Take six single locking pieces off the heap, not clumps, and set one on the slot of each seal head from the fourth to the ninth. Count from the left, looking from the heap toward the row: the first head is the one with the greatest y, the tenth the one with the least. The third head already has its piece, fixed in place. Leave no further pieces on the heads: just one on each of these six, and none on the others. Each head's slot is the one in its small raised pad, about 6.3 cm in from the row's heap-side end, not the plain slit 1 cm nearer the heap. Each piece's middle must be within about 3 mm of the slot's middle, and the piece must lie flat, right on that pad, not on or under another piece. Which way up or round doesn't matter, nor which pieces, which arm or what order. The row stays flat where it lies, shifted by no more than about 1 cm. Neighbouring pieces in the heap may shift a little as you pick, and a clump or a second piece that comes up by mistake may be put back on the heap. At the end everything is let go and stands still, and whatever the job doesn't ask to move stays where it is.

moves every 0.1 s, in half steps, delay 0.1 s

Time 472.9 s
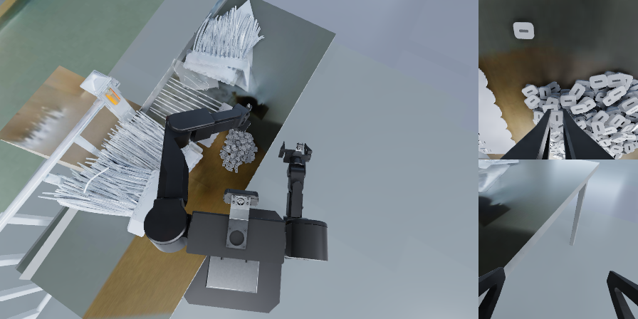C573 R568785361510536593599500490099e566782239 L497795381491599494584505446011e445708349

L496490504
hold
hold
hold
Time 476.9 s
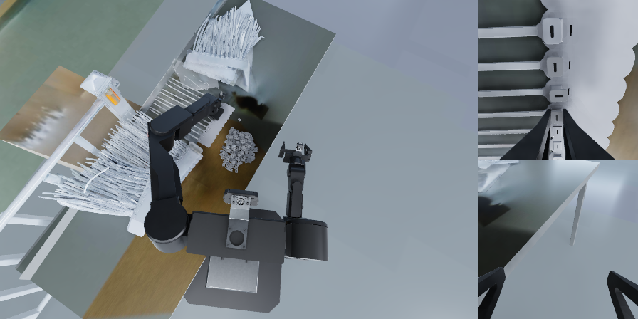C573 R568785361510536593599500490099e566782239 L468801400499600500586500449011e429711346

hold
hold
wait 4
L500502500500500500523
L500500500500500500523
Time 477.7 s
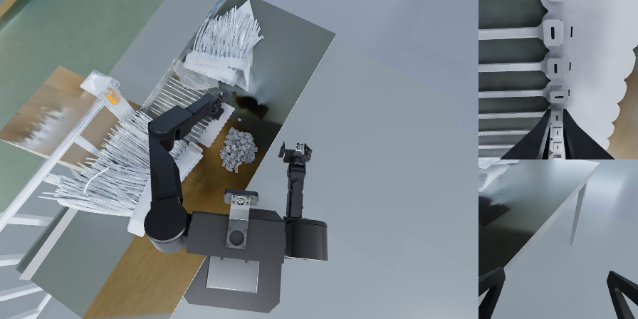C573 R568785361510536593599500490099e566782239 L468801400499600500586501449022e430711346

L500500498500500500513
hold
hold
hold
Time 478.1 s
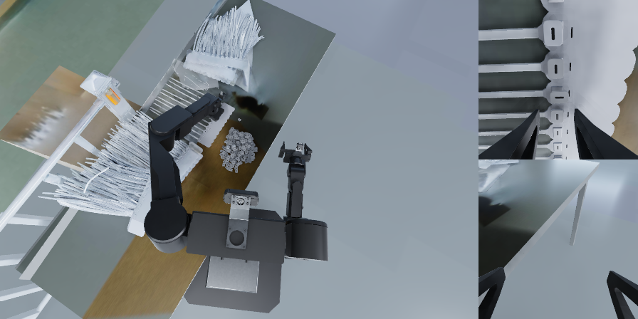C573 R568785361510536593599500490099e566782239 L468801400499600500586501449034e429711346

hold
L501480492
L502460486500504500500
L514450462500514500500
L517448452502518504500
L518456460502518502500
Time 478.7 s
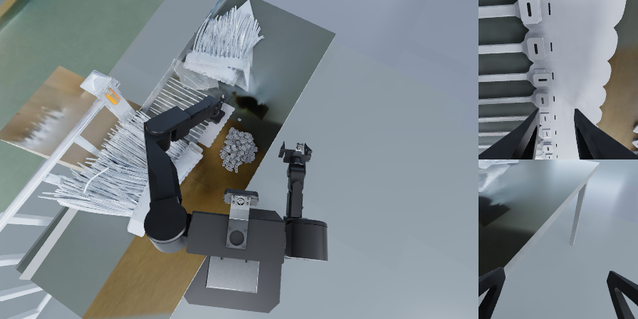C573 R568785361510536593599500490099e566782239 L470797393497600499584502445034e425709345

L523472449502520502500
L516478440503520506500
L517476434500522504500
L521474433502522504487e477490494
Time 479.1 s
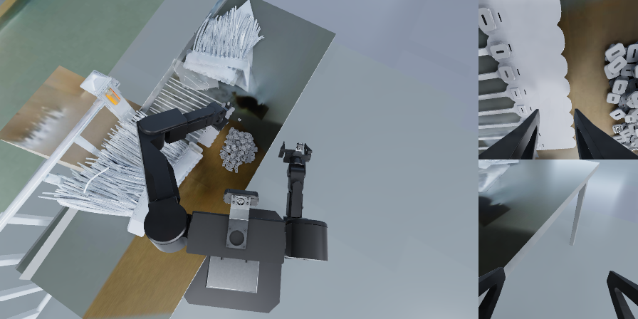C573 R568785361510536593599500490099e566782239 L474794382495600500576504435034e421706345

L521476433503524506487e481492494
L522482427500522502494
L522484427500522502500
L518486422500522504500
